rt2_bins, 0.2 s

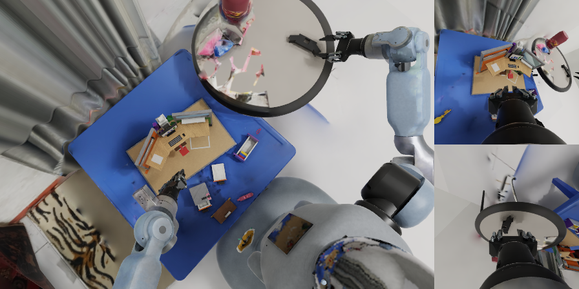R 359 -560 196, 65 17 -74, -41 90 -15, 53. L 409 70 182, 28 -50 -82, -26 -86 44, 16. Camera 267 52 1304, 10 -11 -99, -73 -69 0

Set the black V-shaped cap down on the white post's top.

0 127 123 127 138 130 116 122 128 128 128 128 128 128 216
